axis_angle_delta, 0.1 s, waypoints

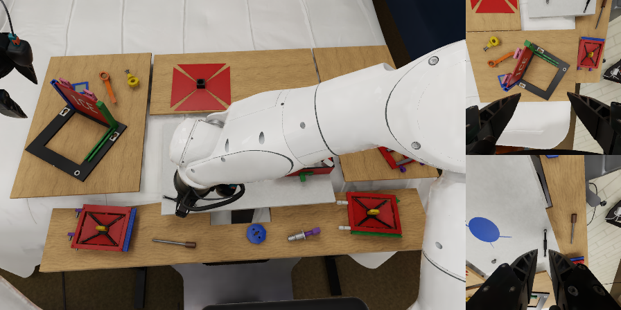R 310 132 102, 8 24 -97, -95 32 0, 18. L 478 447 249, 0 0 -100, -100 -2 0, 83. Camera 89 34 735, 44 -2 -90, -4 -100 0

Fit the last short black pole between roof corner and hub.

right position: -0.2 0.8 -0.6; rotation: 0.41 0.73 0.54 0.1; gripper: 1.8
left position: 0.0 -0.1 0.0; rotation: -0.70 -0.45 0.55 0.8
